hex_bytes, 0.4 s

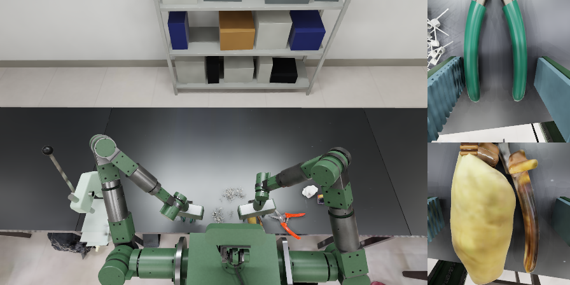R 160 1185 318, 0 100 0, 98 0 20, 86. L -145 1188 318, 0 100 0, 98 0 -19, 55. Camera 1206, -2 85 52, 100 2 0

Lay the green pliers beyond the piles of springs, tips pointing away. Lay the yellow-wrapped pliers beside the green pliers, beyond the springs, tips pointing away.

7F980480180380780BCE77F78098037F87FF807FFF
